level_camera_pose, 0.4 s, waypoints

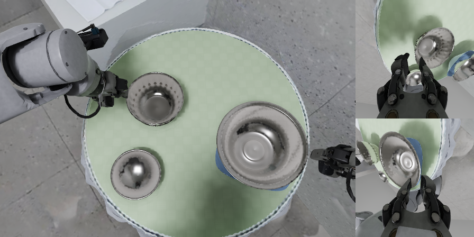R 299 577 125, -39 85 34, 83 49 -27, 23. L -138 591 279, 23 95 22, 97 -25 6, 23. Camera 715, 0 94 34, 100 0 0
R575644281461585534583549473023 L466648320523595522597475506023

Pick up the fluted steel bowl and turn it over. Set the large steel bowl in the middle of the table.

R576647282462586534583548473022 L466648320523595522597475506022
